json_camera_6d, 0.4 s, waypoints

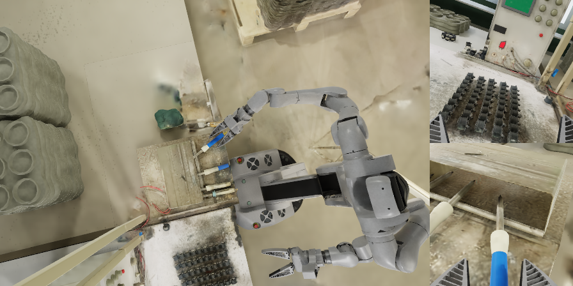R 2 -11 1404, -65 59 48, -64 -76 8, 55. L 235 541 1210, -93 24 28, -30 -93 -22, 119. Camera 1444, 2 -11 -99
{"right": {"position": [0.002, -0.011, 1.404], "rotation": [-0.413, 0.254, -0.875, -0.639, -0.765, 0.080], "gripper": 0.055}, "left": {"position": [0.235, 0.541, 1.210], "rotation": [-0.210, 0.292, -0.933, -0.305, -0.926, -0.221], "gripper": 0.119}}

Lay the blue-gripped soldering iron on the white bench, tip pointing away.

{"right": {"position": [-0.020, 0.006, 1.428], "rotation": [-0.435, 0.267, -0.860, -0.634, -0.769, 0.082], "gripper": 0.056}, "left": {"position": [0.235, 0.541, 1.210], "rotation": [-0.210, 0.292, -0.933, -0.305, -0.926, -0.221], "gripper": 0.119}}
